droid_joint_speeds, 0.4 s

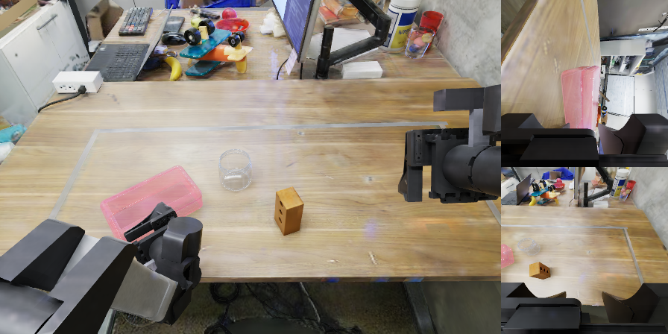R joints 1 73 72 -41 0 -1, 340 -246 225, 75 1 -66, 2 -100 1, 73. L joints -19 108 32 46 -52 -114, 421 221 47, 76 57 -31, 26 18 95, 57. Camera 14 36 631, 68 0 -73, -2 -100 -1

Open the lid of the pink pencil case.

[0.00, 0.00, 0.00, 0.00, 0.00, 0.00, 0.01, 0.01, 0.03, 0.03, -0.01, -0.01, 0.01, 0.22]
